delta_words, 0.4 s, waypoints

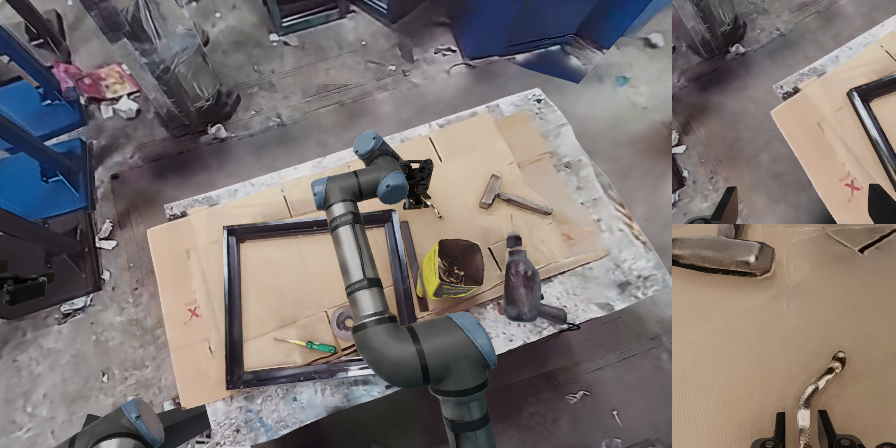R 268 1082 443, 62 76 -17, -27 0 -96, 25. L -544 684 146, 10 89 45, 97 0 -23, 87. Camera 1098, 0 95 32, 100 0 0

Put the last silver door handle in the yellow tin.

R near 1 close 1
